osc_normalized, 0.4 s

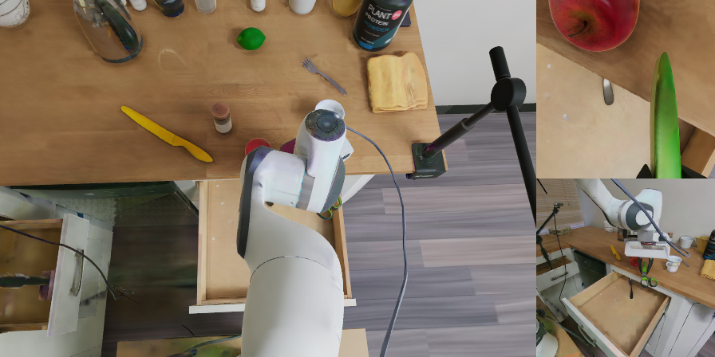R 490 -156 599, -2 -1 -100, 48 -88 0, 20. Camera 241 -32 1456, 30 -3 -95, -4 -100 2

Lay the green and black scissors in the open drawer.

[-0.332, -0.004, -0.091, 0.003, -0.001, -0.271, 1.00]
